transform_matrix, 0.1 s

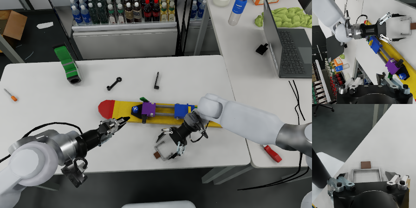R 408 2 14, -36 61 -71, 86 52 1, 88. L 439 129 271, 61 -60 -52, -20 51 -83, 29. Camera 168 37 896, 47 -1 -88, -3 -100 0
right matrix: -0.372 0.855 -0.361 0.408 0.601 0.518 0.608 0.002 0.707 0.009 -0.707 0.014; gripper: 0.088
left matrix: -0.769 -0.202 0.606 0.439 -0.610 0.515 -0.602 0.129 -0.190 -0.833 -0.519 0.271; gripper: 0.029

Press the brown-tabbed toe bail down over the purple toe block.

right matrix: -0.370 0.855 -0.364 0.404 0.604 0.519 0.605 0.004 0.706 0.004 -0.708 0.009; gripper: 0.089
left matrix: -0.770 -0.202 0.605 0.439 -0.609 0.516 -0.602 0.129 -0.191 -0.833 -0.520 0.271; gripper: 0.028
